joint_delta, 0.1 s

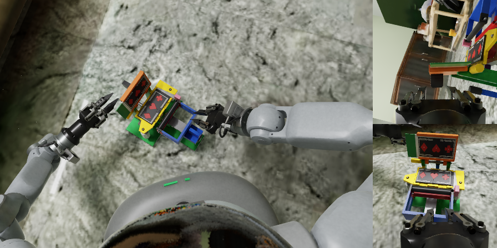R joints -1 32 -79 108 62 -14 10, 388 -87 214, 39 54 -75, 81 -59 0, 22. L joints 30 -54 50 -35 55 -41 -70, 501 162 221, 53 -85 7, -17 -18 -97, 40. Camera 115 -5 1261, 24 -5 -97, -20 -98 0

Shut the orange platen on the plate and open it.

done
